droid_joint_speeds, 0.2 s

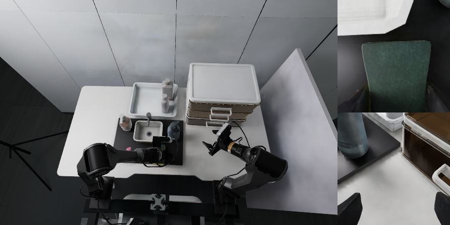R joints -27 94 -16 -89 -52 19, 256 -237 98, 54 63 -56, 76 -65 0, 81. L joints -66 106 -49 26 32 -87, 172 33 35, 26 -4 -96, -3 -100 3, 56. Camera -86 -45 1047, 46 3 -89, 4 -100 -1

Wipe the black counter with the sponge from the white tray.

[0.00, 0.00, 0.00, 0.00, 0.00, 0.00, 0.18, 0.19, -0.24, 0.38, 0.06, -0.19, 0.08, 0.54]
